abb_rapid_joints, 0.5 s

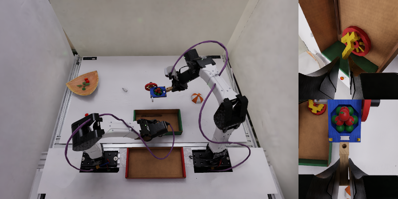R joints 17 104 101 -72 -44 -72, 331 -99 185, -3 72 -70, 99 9 5, 14. L joints -74 93 53 -35 -39 20, 191 73 46, 66 -1 -75, -75 -3 -66, 19. Camera -181 18 937, 51 1 -86, 0 -100 -1
T_ROB_R: MoveAbsJ [17.2,104.0,101.0,-71.7,-44.3,-72.2], vmax, fine, tool0;
T_ROB_R: g_MoveTo 14.0;
T_ROB_L: MoveAbsJ [-74.0,93.2,52.7,-34.7,-39.1,20.1], vmax, fine, tool0;
T_ROB_L: g_MoveTo 18.5;

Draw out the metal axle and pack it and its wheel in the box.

T_ROB_R: MoveAbsJ [15.9,106.8,100.2,-82.9,-45.3,-90.1], vmax, fine, tool0;
T_ROB_R: g_MoveTo 0.0;
T_ROB_L: MoveAbsJ [-74.3,85.2,65.7,-53.4,-39.3,16.1], vmax, fine, tool0;
T_ROB_L: g_MoveTo 18.1;
